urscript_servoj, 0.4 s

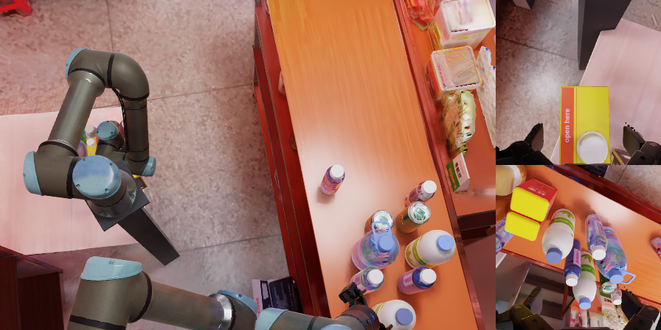R joints 44 -127 111 -96 -70 -41, 374 -371 429, 50 -2 -87, 0 100 -2, 88. L joints 139 21 101 -205 -96 -33, 77 560 -588, -2 -17 -99, -99 12 0, 88. Camera 106 -270 1814, 15 23 -96, 83 -55 0
servoj([0.7726, -2.2224, 1.9299, -1.6817, -1.2301, -0.7213]) # right
rq_move(0) # right
servoj([2.4247, 0.3739, 1.7655, -3.5786, -1.6760, -0.5722]) # left
rq_move(0) # left

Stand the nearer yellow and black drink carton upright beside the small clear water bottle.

servoj([2.4105, 0.4643, 1.6505, -3.5534, -1.6789, -0.5859]) # left
